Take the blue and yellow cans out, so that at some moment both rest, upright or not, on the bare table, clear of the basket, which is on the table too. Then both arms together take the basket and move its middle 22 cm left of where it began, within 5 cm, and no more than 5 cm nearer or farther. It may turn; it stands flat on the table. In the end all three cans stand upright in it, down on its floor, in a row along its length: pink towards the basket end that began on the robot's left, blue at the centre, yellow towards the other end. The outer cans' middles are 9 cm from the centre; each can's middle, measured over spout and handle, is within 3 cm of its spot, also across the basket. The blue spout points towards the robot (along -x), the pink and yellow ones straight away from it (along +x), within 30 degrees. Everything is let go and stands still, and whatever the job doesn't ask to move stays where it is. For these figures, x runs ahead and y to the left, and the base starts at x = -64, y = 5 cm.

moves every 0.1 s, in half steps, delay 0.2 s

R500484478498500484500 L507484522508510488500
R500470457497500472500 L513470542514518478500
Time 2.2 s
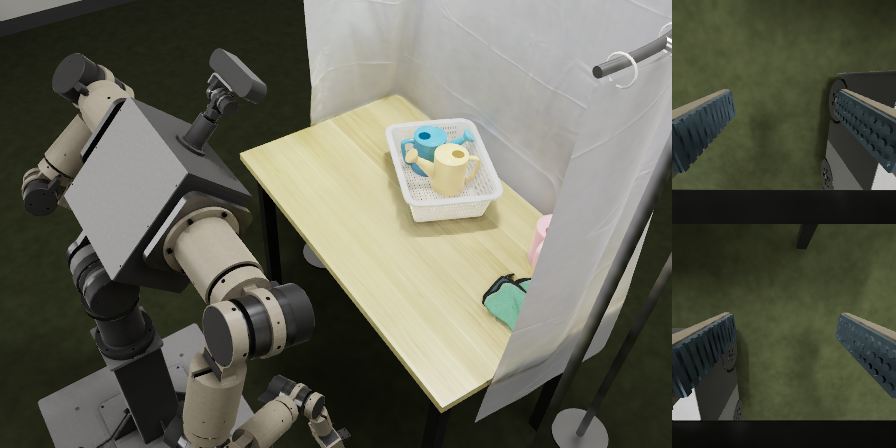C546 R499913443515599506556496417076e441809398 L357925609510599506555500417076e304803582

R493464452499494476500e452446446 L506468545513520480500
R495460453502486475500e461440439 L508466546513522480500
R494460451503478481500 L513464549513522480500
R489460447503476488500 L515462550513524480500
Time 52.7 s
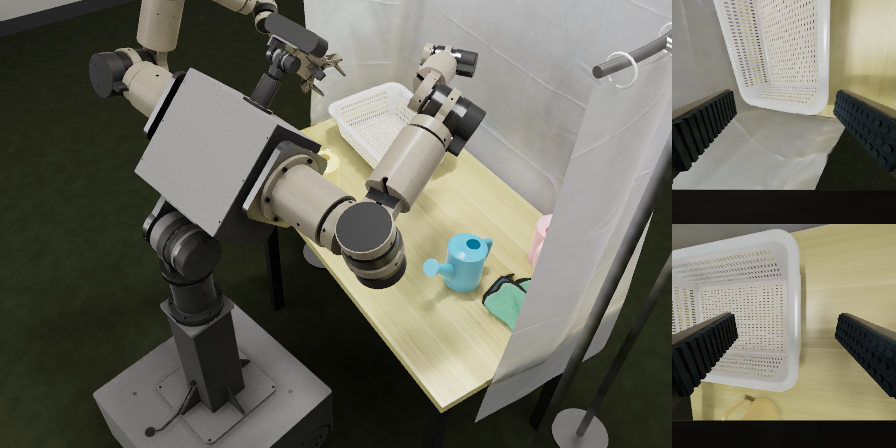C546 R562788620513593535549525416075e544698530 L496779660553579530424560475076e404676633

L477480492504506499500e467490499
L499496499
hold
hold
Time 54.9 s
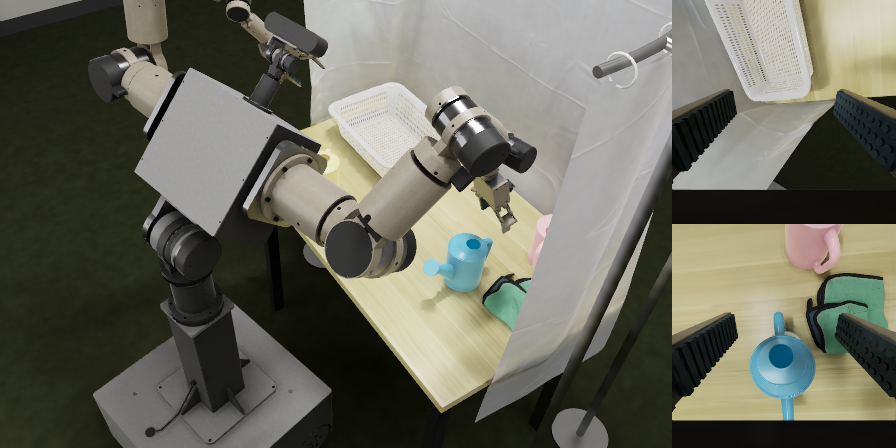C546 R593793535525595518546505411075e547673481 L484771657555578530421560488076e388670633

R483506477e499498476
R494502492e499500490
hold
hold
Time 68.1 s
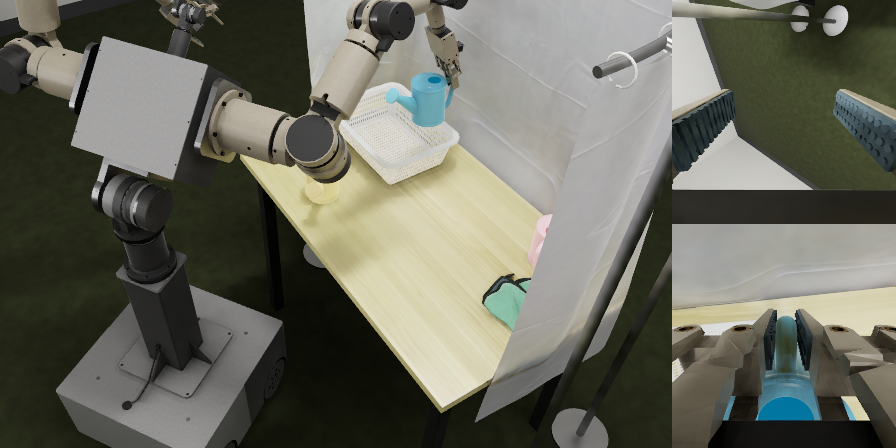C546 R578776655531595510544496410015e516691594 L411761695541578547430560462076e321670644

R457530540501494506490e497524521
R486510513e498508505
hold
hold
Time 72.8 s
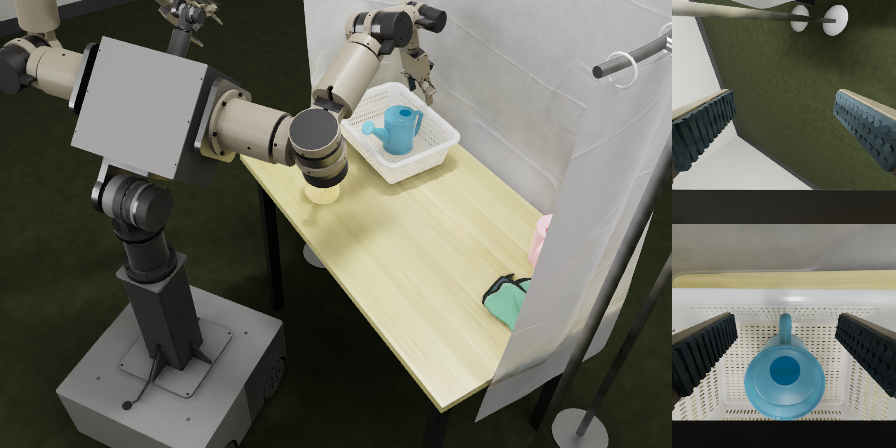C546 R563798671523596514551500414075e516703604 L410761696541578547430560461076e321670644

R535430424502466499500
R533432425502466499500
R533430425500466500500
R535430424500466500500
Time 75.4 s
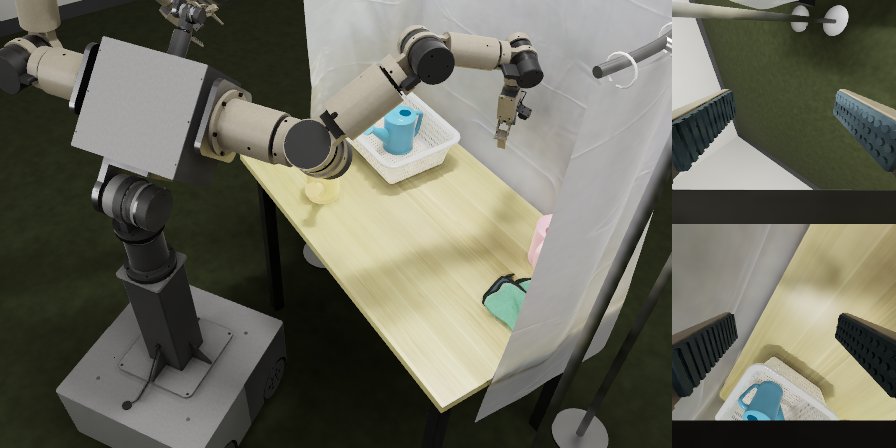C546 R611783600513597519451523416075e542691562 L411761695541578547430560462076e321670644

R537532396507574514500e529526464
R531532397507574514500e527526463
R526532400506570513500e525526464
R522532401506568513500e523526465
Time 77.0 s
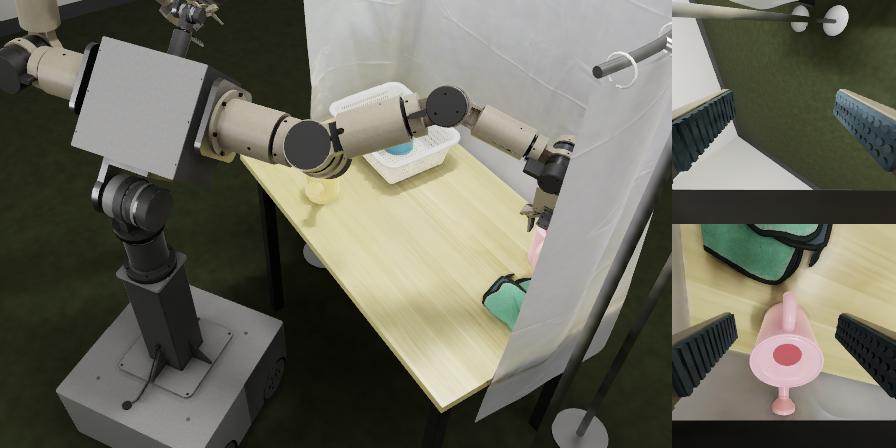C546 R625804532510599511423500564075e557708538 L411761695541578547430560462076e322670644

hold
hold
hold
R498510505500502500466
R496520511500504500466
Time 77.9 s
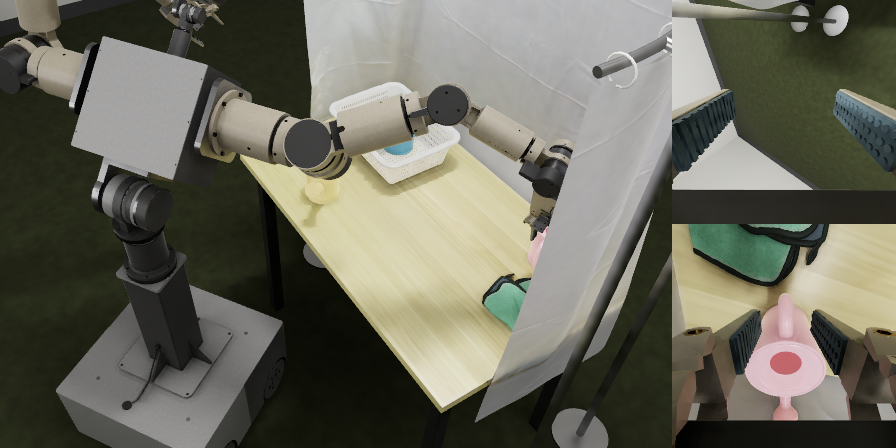C546 R624809534510599511426500567042e557709539 L411761695541578547430560462076e322670644

R497528499
R500526500
R500522500
R499520498
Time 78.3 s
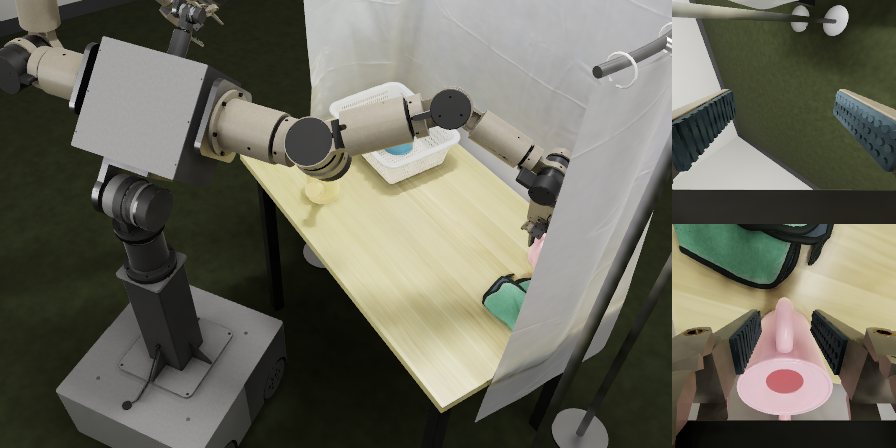C546 R624815534510599511426500567042e559711540 L411761695542578547430560462076e322670644

R500522500
R498512501
R498506501
R500508500
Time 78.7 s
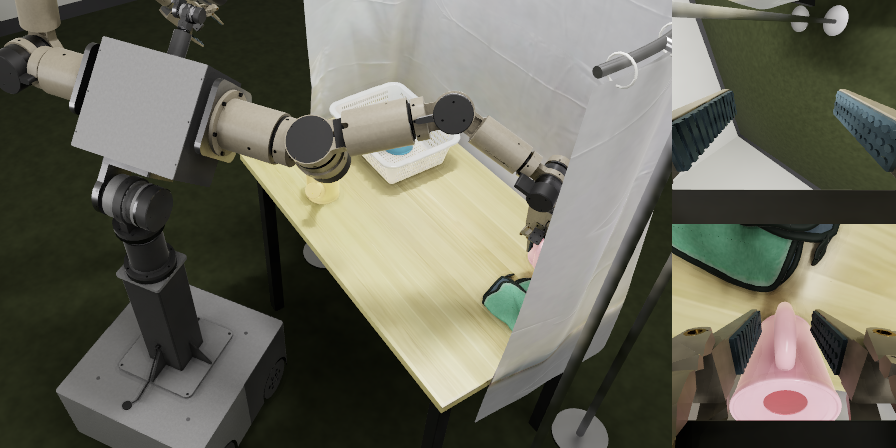C546 R624819534510599511426500567042e559713540 L411761695542578547430560462076e322670644

R500506500500500500460
R500502500500500500460
R500500500500500500472
R500500500500500500486
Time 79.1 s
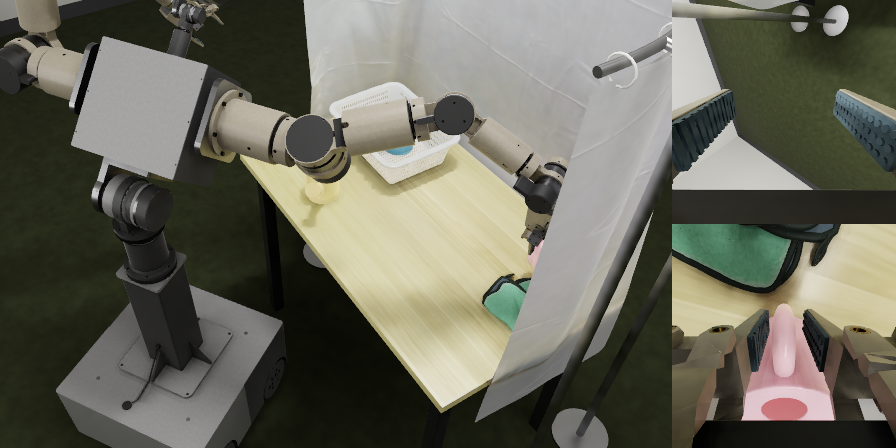C546 R624820534510599511426500567015e560714540 L411761695542578547430560462076e322670644

R500500500500500500486
R500500500500500500486
R500488500
R500476500
R500458500
R500440500
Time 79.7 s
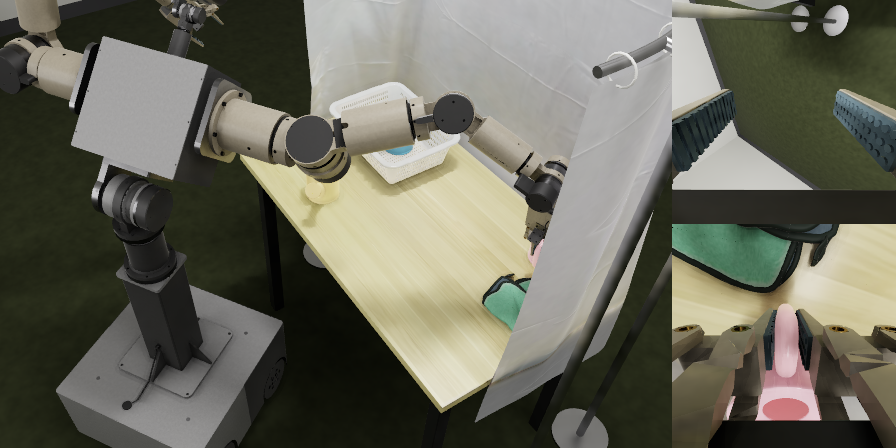C546 R624817534510599511426500567015e559712540 L411761695542578547430560462076e322670644

R503464501
R503494501
hold
hold
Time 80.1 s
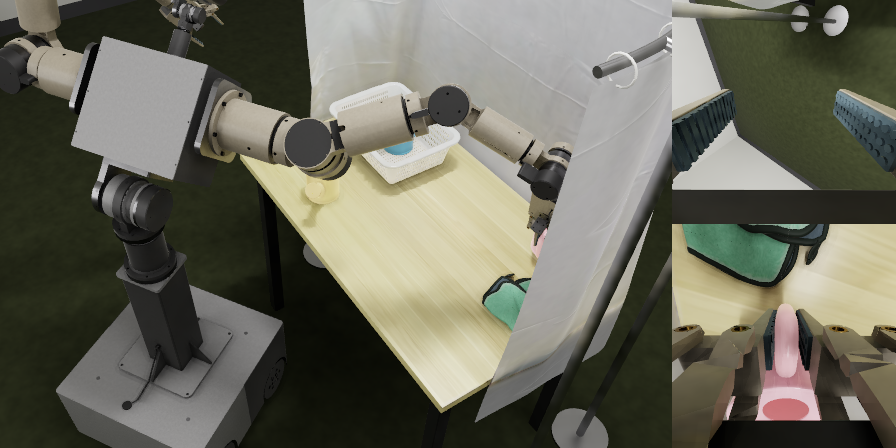C546 R624810534510599511426500567015e557709540 L411761695541578547430560462076e322670644

R501500502500498500490e499498503
R500498504499494498490e499498503
R500496509499492498490e498496505
R500494518500488500490e499498507
R501494522499482498490e499496507
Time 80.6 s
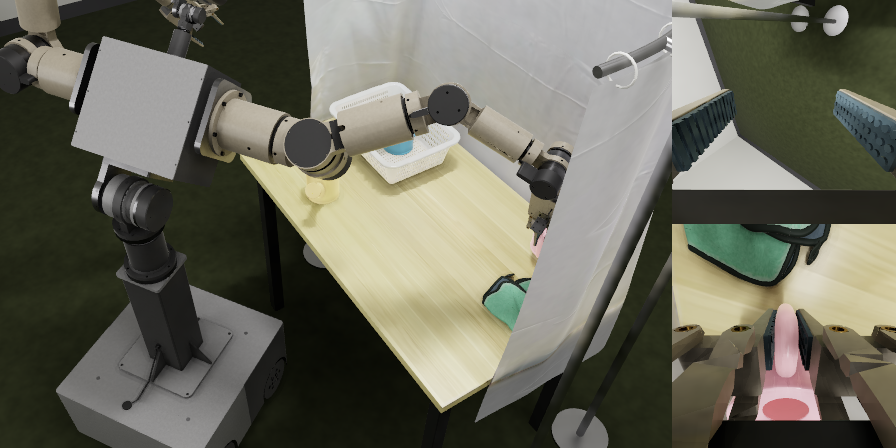C546 R624810534510599511424501565015e557708540 L411761695541578547430560462076e322670644

R501492526498478496490e498494510
R500490533497474499490e497492512
R500488538497472499490e498494514
R499488540498468496490e495488518
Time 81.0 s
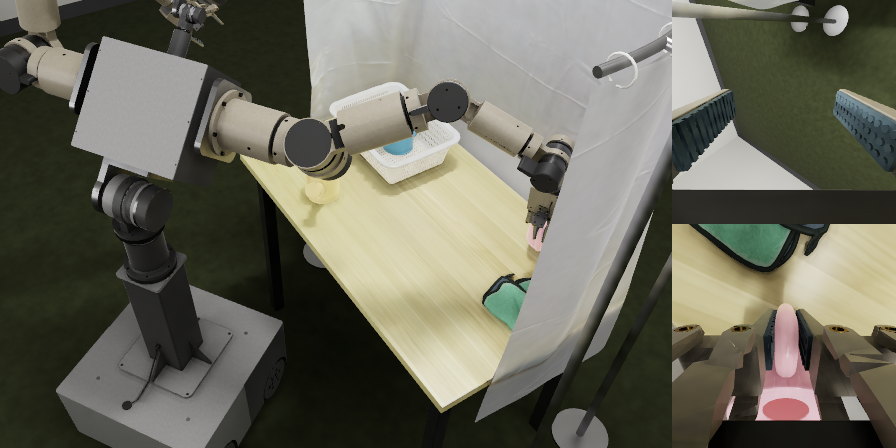C546 R624808540510599512415502553015e557707542 L411761695541578547430560462076e322670644

R497486546497464495490e493486519
R496484548497460495490e492486521
R496484553498458496490e494490520
R492484554496456495490e492490521
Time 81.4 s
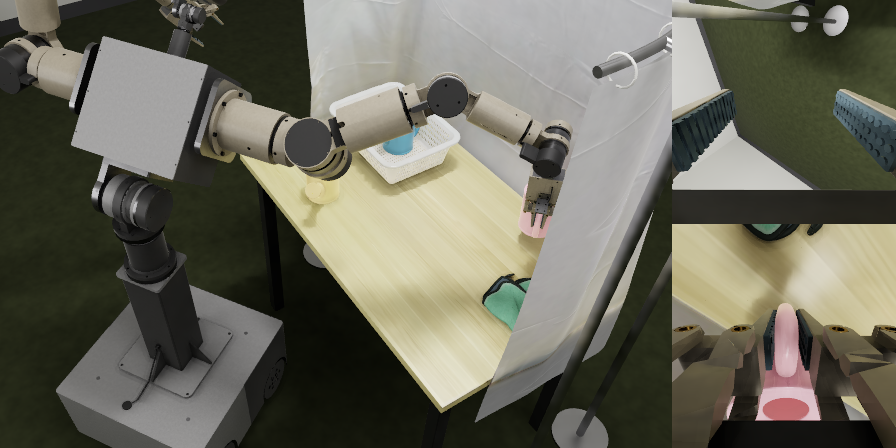C546 R624805549510599512404506528015e555705546 L411761695541578547430560462076e322670644

R492482557496452495490e490486525
R490480562497448495490e490488525
R488482563497446493490e488486526
R485480567495446494490e487486528
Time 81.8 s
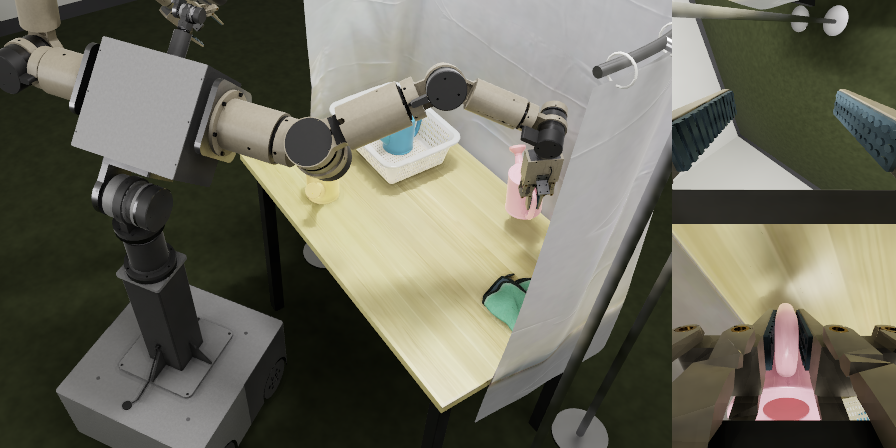C546 R622801561509599513401510491015e554703551 L411761695542578547430560462076e322670644

R481480568495442494490e487488528
R480482571495440494490e487488528
R477482573495438494490e485488529
R472480573495436494490e483486530
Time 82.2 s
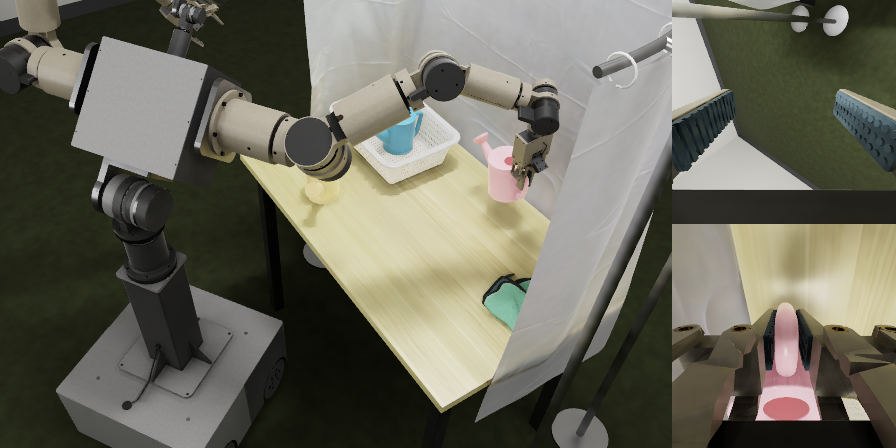C546 R618797576508599513415514449015e551699557 L411761695542578547430560462076e322670644

R470480572494436492490e481486531
R468482573496432491490e480486532
R464482574495432494490e481490531
R462482573492432493490e481490531
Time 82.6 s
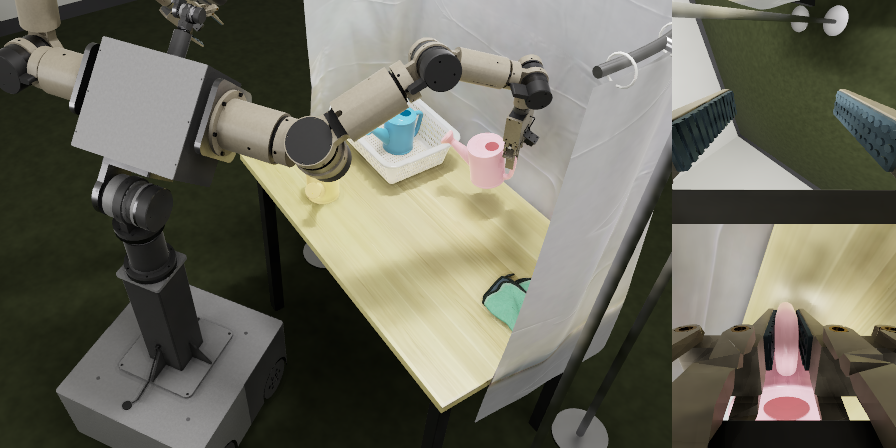C546 R611792594508599513459515410015e546696564 L411761695542578547430560462076e322670644

R459484572494430492490e477488531
R456484571494428492490e477490531
R453486569494428492490e475490532
R448486569494428492490e474490530
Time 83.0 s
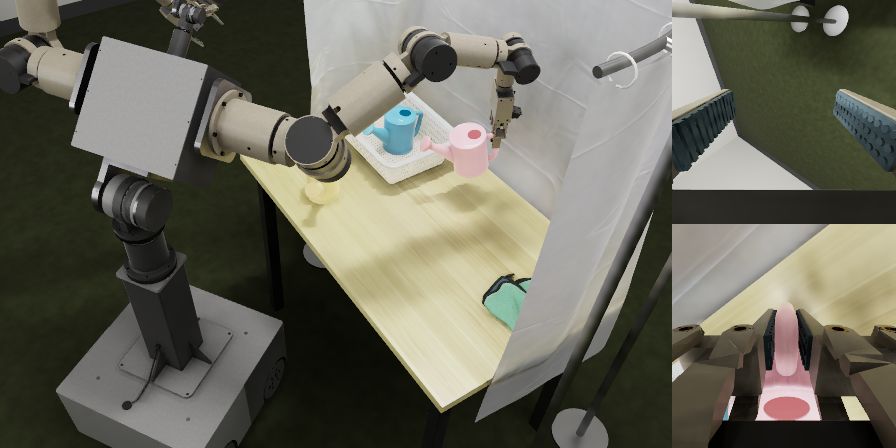C546 R603789608507599511507511401015e542694570 L411761695542578547430560462076e322670644

R447486567492426493490e476492529
R445488566492428493490e476494529
R444490564492428493490e473492528
R440490561492426493490e472494529
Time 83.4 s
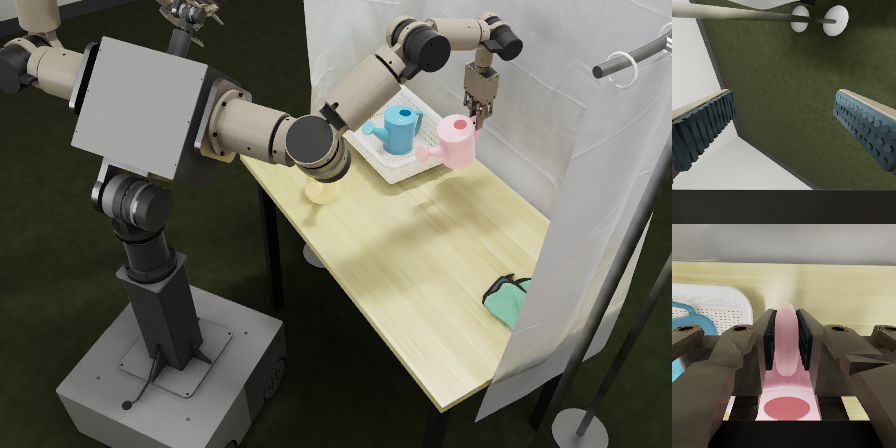C546 R590785625508599510566502425015e535692577 L411761695542578547430560462076e322670644

R439492558494428492490e471492527
R438492556493428494490e472494524
R437492554493428494490e473498526
R435494550492430493490e471496523
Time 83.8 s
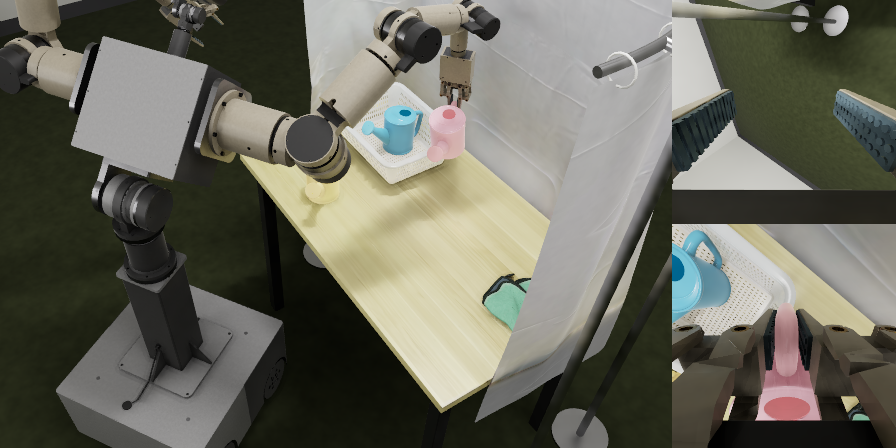C546 R578783636508599509594495468015e530690582 L411761695542578547430560462076e322670644

R434494547492430493490e471496523
R435496546493432494490e471498523
R436498541493434494490e473498522
R435498540493434494490e473498517
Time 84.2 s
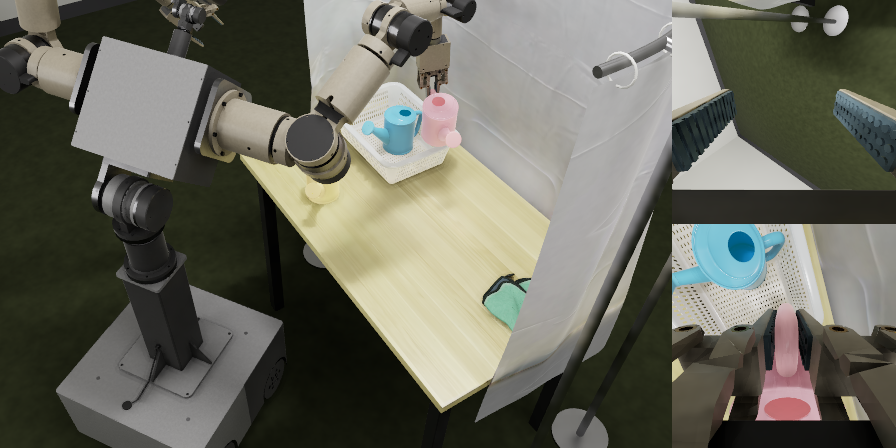C546 R562782648510599507595489530015e523689588 L411761695542578547430560462076e322670644

R435498535493436494490e473498517
R436498532493436494490e473498517
R437498530493438494490e475500516
R438500529493442494490e474500515
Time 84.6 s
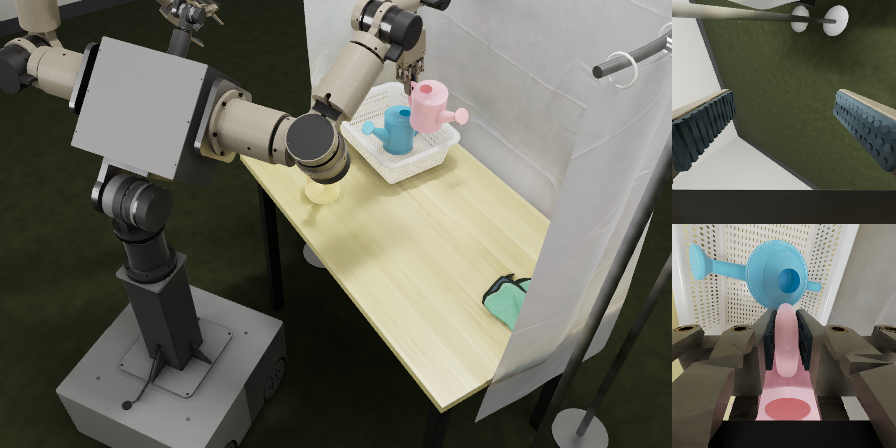C546 R550781656511599507571488569015e517689592 L411761695542578547430560462076e322670644

R439500526494444496490e474502515
R442500523494446496490e477500513
R445500519493450494490e479500512
R444502517494450496490e478500510
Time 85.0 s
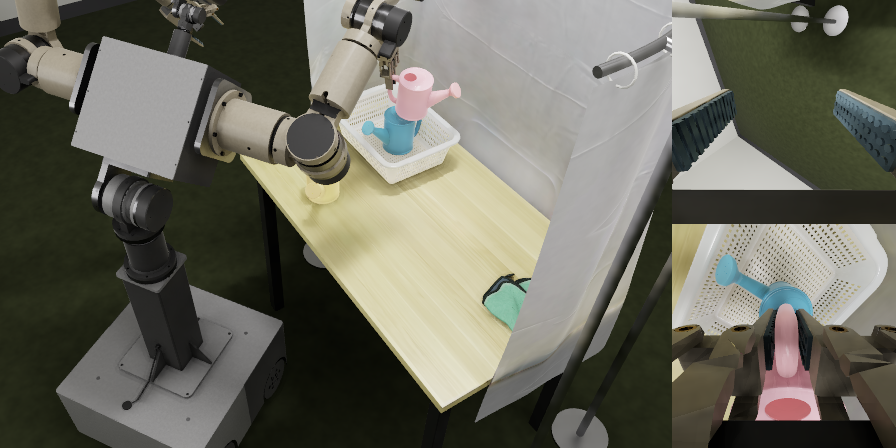C546 R535781662512599507527490596015e511689595 L411761695542578547430560462076e322670644

R449502518495454498490e477500508
R453502513496458497490e480500509
R455502512496460495490e483500506
R459500511494462496490e485502509
